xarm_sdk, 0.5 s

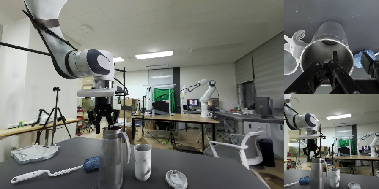R 521 55 217, 1 -3 -100, -39 92 -3, 46. Camera 190 -279 344, 91 42 8, 42 -91 1
arm.set_servo_cartesian([521.2, 54.5, 217.4, -178.5, -0.3, -157.3])
arm.set_gripper_position(439)

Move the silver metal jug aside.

arm.set_servo_cartesian([522.7, 56.2, 218.2, -178.5, -0.3, -157.5])
arm.set_gripper_position(3)
